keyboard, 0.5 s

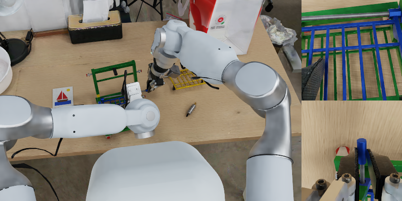R -8 967 820, -27 96 10, 22 17 -96, 9. L -83 965 742, -20 72 67, 96 2 27, 80. Camera 1037, 0 78 62, 100 0 0

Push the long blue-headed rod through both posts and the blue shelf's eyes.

R> d7 w2 x9 L> x40
